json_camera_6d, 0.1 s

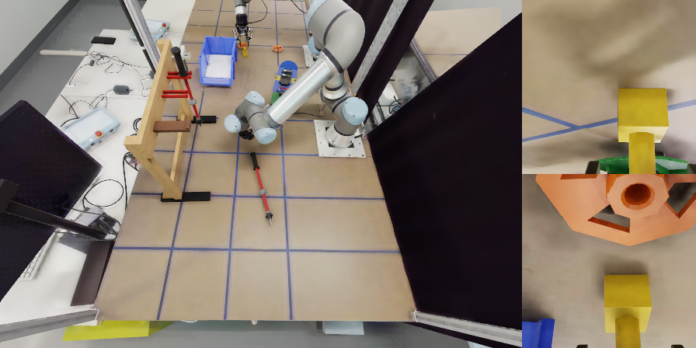R -117 -897 1436, 9 94 32, 99 -13 10, 50. L 21 -306 1132, 47 -30 83, -80 -55 25, 50. Camera 914, 3 -47 -88
{"right": {"position": [-0.117, -0.897, 1.436], "rotation": [-0.137, -0.303, 0.943, 0.987, -0.126, 0.103], "gripper": 0.050}, "left": {"position": [0.021, -0.306, 1.132], "rotation": [-0.374, 0.782, 0.499, -0.799, -0.545, 0.254], "gripper": 0.050}}

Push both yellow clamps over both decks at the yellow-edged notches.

{"right": {"position": [-0.115, -0.878, 1.442], "rotation": [-0.138, -0.303, 0.943, 0.987, -0.126, 0.104], "gripper": 0.050}, "left": {"position": [0.031, -0.313, 1.149], "rotation": [-0.374, 0.782, 0.499, -0.798, -0.545, 0.256], "gripper": 0.050}}
